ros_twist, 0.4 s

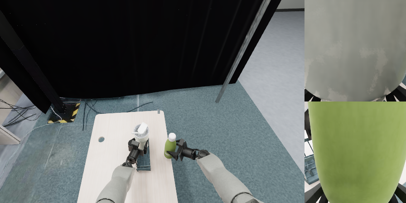R 575 -62 149, 44 84 -32, 88 -47 -1, 71. L 632 129 146, 93 -35 -10, -36 -93 0, 80. Base. Camera 158 59 1069, 66 0 -75, 0 -100 0

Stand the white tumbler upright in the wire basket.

right_twist: {linear: {x: 0.000, y: 0.000, z: 0.000}, angular: {x: 0.00, y: 0.00, z: 0.00}}
right_gripper: {position: 0.029}
left_twist: {linear: {x: 0.004, y: 0.000, z: 0.004}, angular: {x: 0.00, y: -0.01, z: 0.00}}
left_gripper: {position: 0.090}
cmd_vel: {linear: {x: 0.000, y: 0.000}, angular: {z: 0.000}}
